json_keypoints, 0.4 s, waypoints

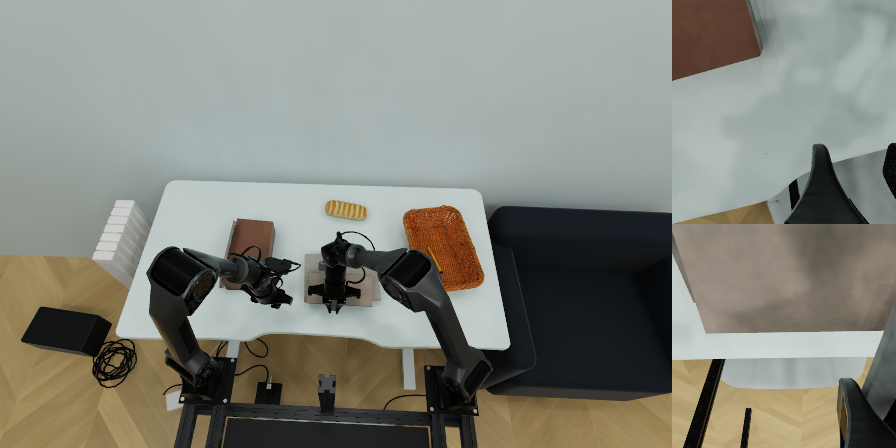R 203 -2 81, -35 1 -94, -2 -100 -1, 14. L 211 175 98, 8 -6 -100, -25 -97 4, 35. Camera -159 -10 1138, 52 1 -85, 4 -100 1
{"right": {"points": [244.4, -3.8, 194.1, 203.3, 14.6, 81.6, 202.6, -19.3, 81.4]}, "left": {"points": [202.1, 182.2, 217.6, 204.1, 148.5, 99.2, 218.1, 201.8, 97.1]}}

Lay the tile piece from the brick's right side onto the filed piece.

{"right": {"points": [242.9, -4.4, 177.5, 200.8, 9.5, 65.1, 200.5, -17.4, 65.2]}, "left": {"points": [201.3, 182.6, 217.2, 203.0, 148.9, 98.7, 217.2, 202.6, 96.7]}}
